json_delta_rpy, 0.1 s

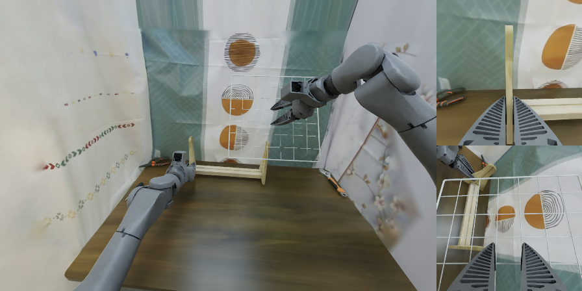R 542 -194 352, 71 34 -62, 67 -5 74, 53. L 576 158 87, 92 -11 -37, -12 -99 0, 13. Base. Camera -121 26 594, 87 0 -50, 1 -100 1

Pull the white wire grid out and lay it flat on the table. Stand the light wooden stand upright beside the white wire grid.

{"right": {"position": {"x": -9.2, "y": 1.4, "z": -11.7}, "rotation": {"roll": 0.5, "pitch": 4.2, "yaw": 0.5}, "grip": 0.10}, "left": {"position": {"x": -6.4, "y": 21.8, "z": -0.4}, "rotation": {"roll": 0.0, "pitch": 0.1, "yaw": -0.1}, "grip": 0.00}}
